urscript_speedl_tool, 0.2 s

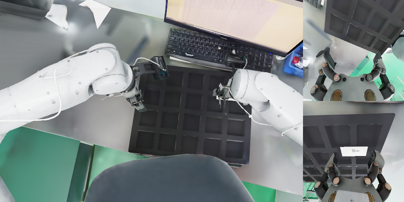R 274 861 233, 3 98 17, 99 0 -13, 100. L -42 775 222, 25 96 7, 29 -1 -96, 120. Camera 994, 0 97 24, 100 0 0

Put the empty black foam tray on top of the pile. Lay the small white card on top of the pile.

speedl(in_tool([0.005, -0.001, -0.051, 0.00, -0.02, 0.01]), a=5) # right
rq_move(40) # right
speedl(in_tool([0.004, 0.009, 0.004, 0.00, 0.00, 0.02]), a=5) # left
rq_move(1) # left
